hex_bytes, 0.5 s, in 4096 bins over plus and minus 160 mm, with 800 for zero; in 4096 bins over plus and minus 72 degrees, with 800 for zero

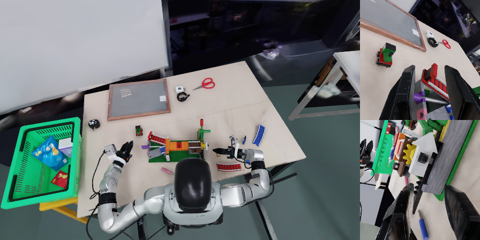R 161 1025 419, -93 27 25, 35 87 34, 34. L -266 921 419, 27 17 95, 76 -64 -10, 30. Camera 1095, -2 86 51, 100 2 0

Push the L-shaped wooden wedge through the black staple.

80688178C6F95FA4A9926800800800800800800A1F
